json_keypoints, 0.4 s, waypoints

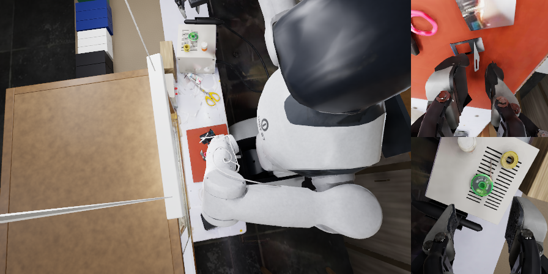R 259 -588 298, -9 38 -92, 97 23 0, 56. L 226 2 21, 0 0 -100, -96 -30 0, 16. Camera 318 149 1094, -4 -24 -97, -99 16 0
{"right": {"points": [269.6, -633.1, 408.8, 221.9, -596.6, 298.1, 296.4, -579.3, 298.1]}, "left": {"points": [225.4, 2.7, 140.8, 208.4, -3.0, 20.8, 242.9, 7.7, 20.8]}}

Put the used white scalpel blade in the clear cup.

{"right": {"points": [269.7, -633.3, 408.8, 222.0, -596.5, 298.2, 296.3, -579.3, 298.2]}, "left": {"points": [225.7, 2.9, 133.5, 208.7, -2.9, 13.5, 243.2, 7.7, 13.5]}}
